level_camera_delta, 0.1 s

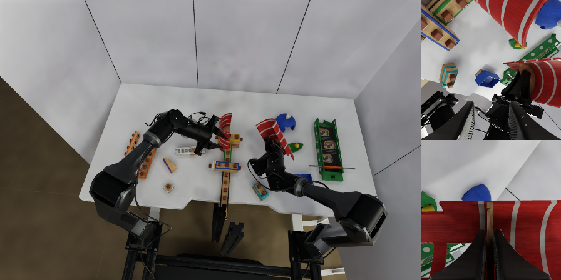R 251 852 465, 19 52 83, -50 -68 54, 5. L 44 776 434, 74 67 4, 45 -54 71, 30. Camera 993, 1 87 49, 100 -1 0

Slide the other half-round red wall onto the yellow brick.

R500505491505481465495 L554458525540527499499
